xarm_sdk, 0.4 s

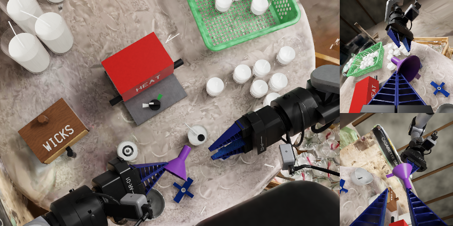R 222 -91 205, -12 99 1, 43 4 90, 38. L 237 18 240, 10 -93 -34, -87 9 -48, 2. Camera 184 30 1044, 18 -8 -98, -41 -91 0
right.set_servo_cartesian([221.6, -90.9, 205.3, 89.2, -25.5, -172.7])
right.set_gripper_position(308)
left.set_servo_cartesian([237.4, 18.4, 240.1, -125.5, -53.9, -144.2])
left.set_gripper_position(19)

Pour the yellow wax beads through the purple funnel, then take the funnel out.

right.set_servo_cartesian([217.3, -97.6, 165.0, 84.3, -45.7, -185.7])
right.set_gripper_position(361)
left.set_servo_cartesian([240.7, 14.9, 231.5, -154.0, -67.2, -101.6])
left.set_gripper_position(0)
